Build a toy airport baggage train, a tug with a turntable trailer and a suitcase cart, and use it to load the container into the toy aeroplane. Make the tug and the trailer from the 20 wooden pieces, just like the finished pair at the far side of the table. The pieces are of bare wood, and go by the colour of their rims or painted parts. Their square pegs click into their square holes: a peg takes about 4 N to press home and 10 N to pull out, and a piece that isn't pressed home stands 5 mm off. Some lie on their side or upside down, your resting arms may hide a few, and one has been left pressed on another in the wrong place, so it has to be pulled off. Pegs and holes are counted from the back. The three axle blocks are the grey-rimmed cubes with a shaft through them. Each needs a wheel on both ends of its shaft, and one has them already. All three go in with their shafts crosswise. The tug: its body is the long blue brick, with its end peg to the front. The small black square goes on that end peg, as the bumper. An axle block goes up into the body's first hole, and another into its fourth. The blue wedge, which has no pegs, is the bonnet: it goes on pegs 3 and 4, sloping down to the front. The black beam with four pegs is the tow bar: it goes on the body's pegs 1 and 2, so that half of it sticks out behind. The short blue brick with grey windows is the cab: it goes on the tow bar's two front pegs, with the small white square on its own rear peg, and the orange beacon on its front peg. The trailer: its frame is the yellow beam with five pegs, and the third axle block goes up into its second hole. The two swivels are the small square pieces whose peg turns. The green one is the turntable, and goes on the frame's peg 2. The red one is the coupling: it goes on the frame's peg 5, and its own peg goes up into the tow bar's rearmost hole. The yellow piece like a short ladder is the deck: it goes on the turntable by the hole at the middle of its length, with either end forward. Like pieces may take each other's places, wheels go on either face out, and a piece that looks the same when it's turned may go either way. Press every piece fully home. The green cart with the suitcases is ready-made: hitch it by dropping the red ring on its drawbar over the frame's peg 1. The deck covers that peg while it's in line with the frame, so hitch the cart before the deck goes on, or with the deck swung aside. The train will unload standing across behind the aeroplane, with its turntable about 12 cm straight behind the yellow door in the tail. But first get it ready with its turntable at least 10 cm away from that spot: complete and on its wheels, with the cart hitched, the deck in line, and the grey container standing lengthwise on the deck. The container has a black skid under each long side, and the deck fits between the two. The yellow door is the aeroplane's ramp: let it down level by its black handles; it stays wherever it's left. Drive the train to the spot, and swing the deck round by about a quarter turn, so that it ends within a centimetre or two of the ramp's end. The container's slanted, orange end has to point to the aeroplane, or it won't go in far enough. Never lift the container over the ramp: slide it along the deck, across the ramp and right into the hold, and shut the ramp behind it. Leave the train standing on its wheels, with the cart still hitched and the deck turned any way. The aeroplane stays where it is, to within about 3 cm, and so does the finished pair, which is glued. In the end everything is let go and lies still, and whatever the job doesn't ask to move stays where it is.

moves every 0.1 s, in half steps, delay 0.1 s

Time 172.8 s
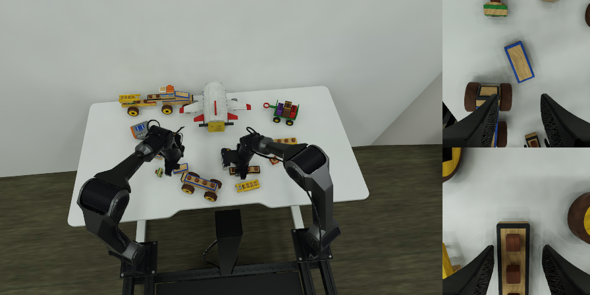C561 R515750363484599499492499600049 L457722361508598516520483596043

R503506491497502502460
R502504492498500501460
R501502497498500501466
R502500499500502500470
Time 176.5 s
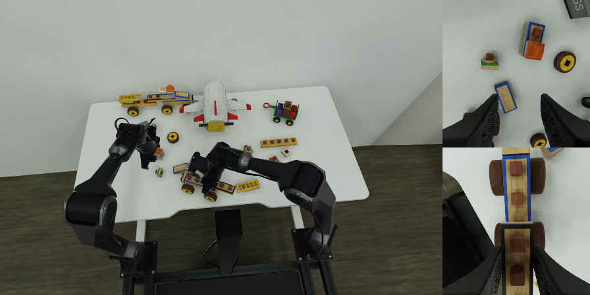C561 R488726341484599502535504594031 L436714367505596529513471595043

R496490508
R499496503
hold
hold
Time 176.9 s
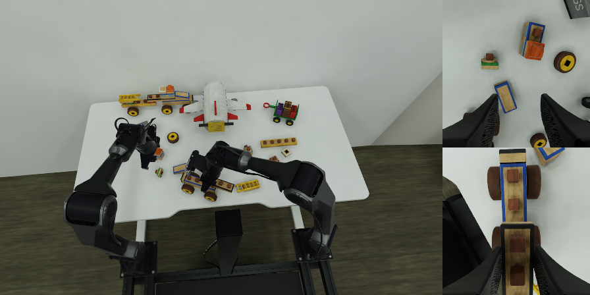C561 R487725342483598504534502594031 L436714367505596529513471595043

hold
R499506498
R496510498502498499490
R496516498502496499490
R496518498502496499490
R497516499
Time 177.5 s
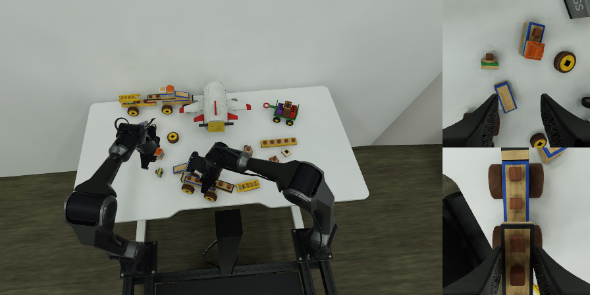C561 R487726341484599504533502594031 L436714367505596529513471595043

R497514499
R500512500
R502510499
R502508499
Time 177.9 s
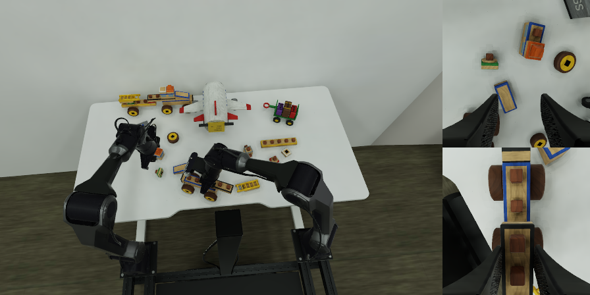C561 R486727341484599504533501594031 L436714367505596529513471595043

R502508499
R502508499
R502506499
hold
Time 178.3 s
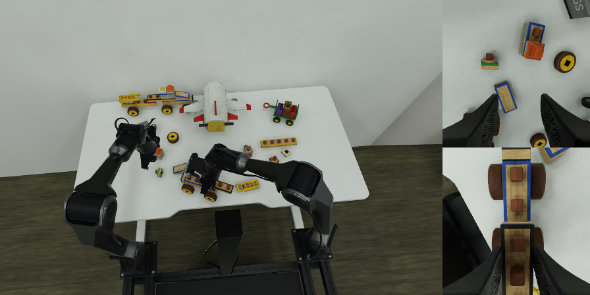C561 R486728341484599504533501594031 L436714367505596529513471595043

hold
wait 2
R501504502
R501508502
R499510503
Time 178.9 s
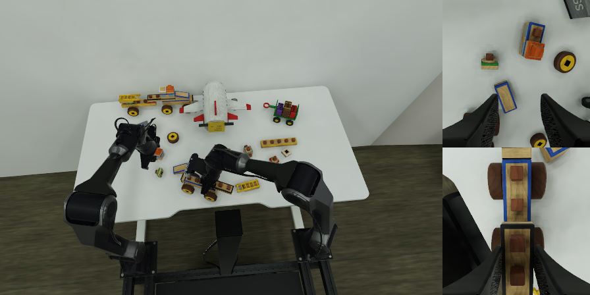C561 R487729341484599504532501595031 L436714367505596529513471595043

R499510503
R501508502
R501504502
hold
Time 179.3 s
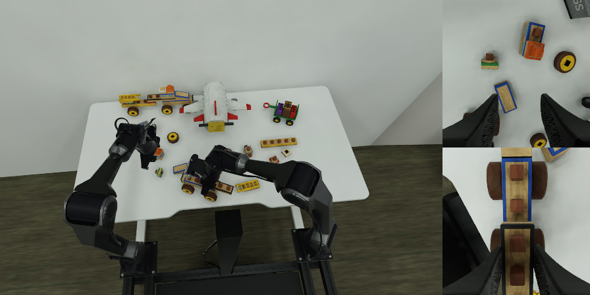C561 R486730341484599504532501595031 L436714367505596529513471595043

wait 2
R505514497498500497490
R509526492497500495490
R507522493
R513528491496500493490
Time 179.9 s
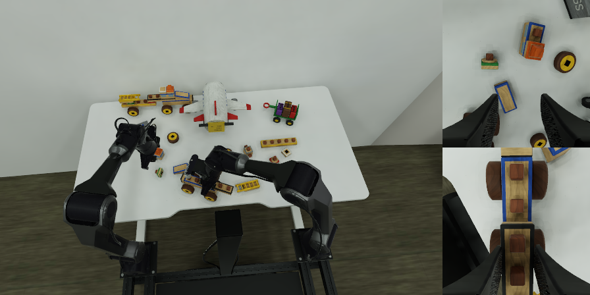C561 R486731341484599505532501595031 L436714367505596529513471595043

R518536488495500489490
R523542487494500487490
R523540487494500487490
R524544486493500486490
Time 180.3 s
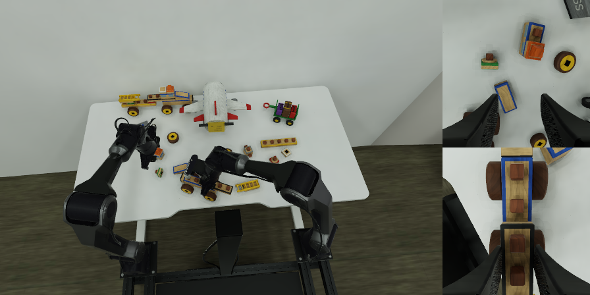C561 R486731341483598505532501595031 L436714367505596529513471595043

R526548485492500484490
R528552484492500484490
R529556483491500482490
R531556482491500482490
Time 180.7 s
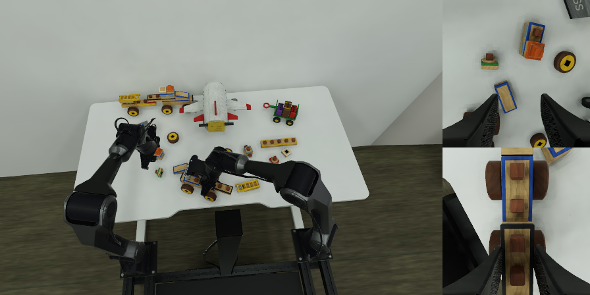C561 R486732341483598505532500595031 L436714367505596529513471595043

R531552482491500482490
R531552482491500482490
R531552482491500482490
R529552483491500482490
R531552482491500482490
R531552482491500482490
R529552483491500482490
R529552483491500482490
R517526489493500490490 L509508496496498493500
R504498495499500498490 L520516494490498485500
R501494497500500500490 L523518492489498483500
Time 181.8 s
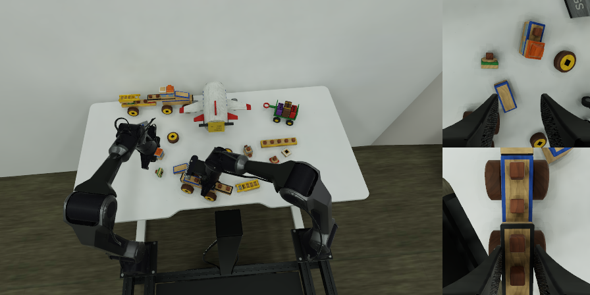C561 R486732341483598505532500595031 L437714367506596528512471595043

R502496496499500498514 L532538491483496475506
R502498496499500498514 L540556488476494468506
R508474497499500498511 L548570490475490462500
R515450497 L552574492475488459500
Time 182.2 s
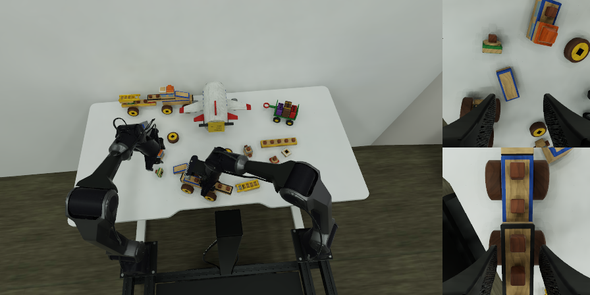C561 R486732341483598505532500595043 L442719366520596521506477597048

R513454498 L549568499478486459500
R506464498 L541560504481484464500
R501480502 L534550504486486471500
R499486503 L525542505488488479500
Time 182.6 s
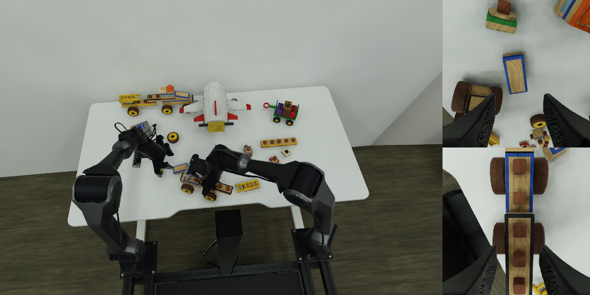C561 R488728340485599504531501595043 L448729365538592512495489599048

R499486503 L521536506490490485500
R499486503 L517530503492492488500
R499488503 L513526501494494492500
R499492503 L513524501494494492500
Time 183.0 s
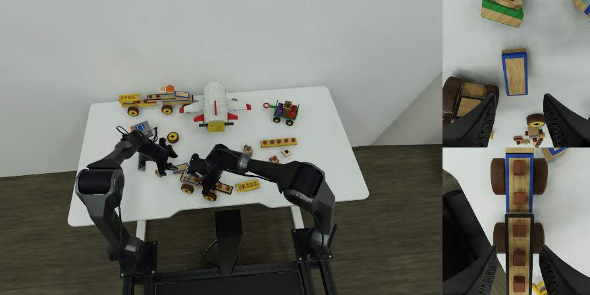C561 R487727340484599504531501595043 L451734366545589511490493599048

R501496502 L510524501493494493500
L510524501493494493500
L510522501494494494500
L507518500495496496500
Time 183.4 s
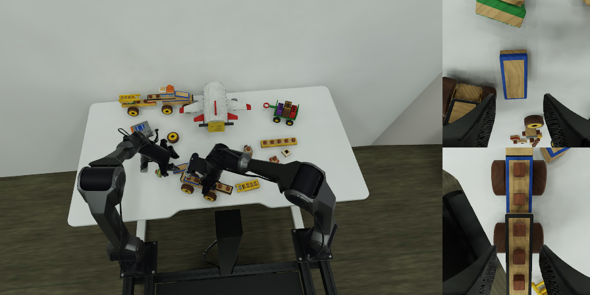C561 R487726340484599504531501595043 L452737367547588511487494599048

L503512498495498496500
L503510498
L503508498
L504508495
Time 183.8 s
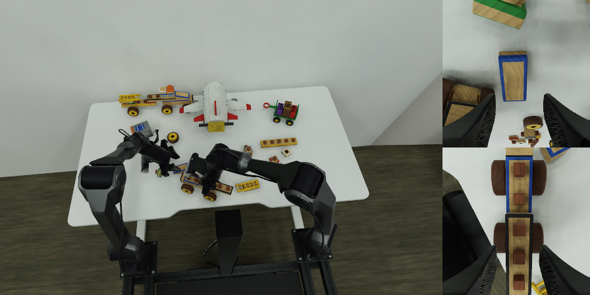C561 R487726340484599504531501595043 L453738367548587511486495599048

L504508495
L502506496
L502504496
hold
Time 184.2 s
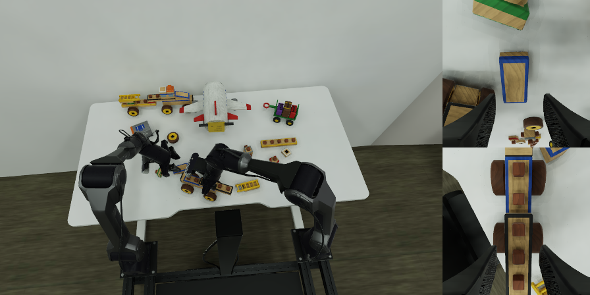C561 R487726340484599504531501595043 L453739367548587511485496599048

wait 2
L511514498
L518524495
L519530497
L516522502
